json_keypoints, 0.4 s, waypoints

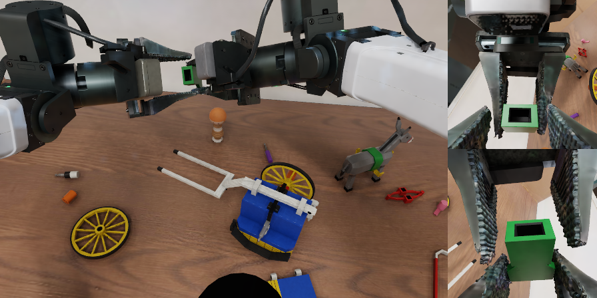R 382 72 311, 20 91 -35, 59 17 79, 34. L 354 89 329, 42 -90 -9, -58 -20 -79, 46. Camera -25 2 567, 70 4 -71, 9 -100 3
{"right": {"points": [357.6, -37.6, 353.5, 365.9, 67.5, 290.1, 397.5, 76.9, 332.6]}, "left": {"points": [303.4, 197.0, 339.3, 334.7, 82.2, 302.6, 373.3, 95.1, 354.8]}}

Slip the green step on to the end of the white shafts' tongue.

{"right": {"points": [357.6, -37.6, 353.5, 370.6, 68.9, 296.4, 392.9, 75.5, 326.3]}, "left": {"points": [304.1, 201.2, 338.3, 334.9, 86.2, 301.4, 374.4, 99.5, 354.5]}}
